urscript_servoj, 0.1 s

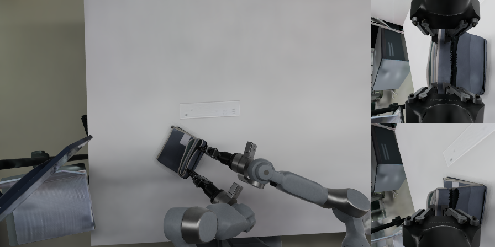R joints -15 76 -41 88 144 0 43, 515 226 168, 33 72 -61, -30 -53 -79, 14. L joints -44 -76 121 -123 -145 6 -83, 426 273 169, 56 57 -60, -29 -54 -79, 14. Camera 521 280 1484, 8 0 -100, -6 -100 0
servoj([-0.2692, 1.3332, -0.7156, 1.5281, 2.5107, 0.0037, 0.7461]) # right
rq_move(219) # right
servoj([-0.7604, -1.3183, 2.1117, -2.1476, -2.5335, 0.0963, -1.4548]) # left
rq_move(221) # left

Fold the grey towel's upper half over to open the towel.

servoj([-0.3417, 1.3005, -0.7151, 1.6734, 2.4521, 0.0775, 0.7961]) # right
rq_move(255) # right
servoj([-0.7563, -1.3910, 2.1293, -2.2588, -2.5750, -0.0433, -1.4932]) # left
rq_move(255) # left
